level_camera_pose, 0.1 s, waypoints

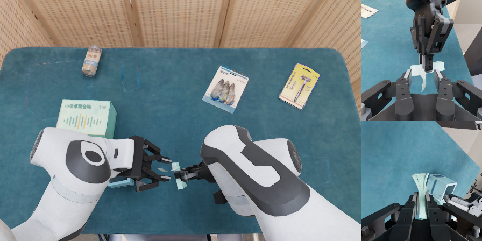R 12 727 123, -68 73 2, -68 -62 -39, 11. L -35 700 129, 73 68 -2, -2 0 -100, 38. Camera 859, 1 93 37, 100 -1 0
R503682281432573502432438461011 L491675282573568498498500400038

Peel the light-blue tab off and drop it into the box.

R503682281432573501432438461000 L491675282573568498498500400000
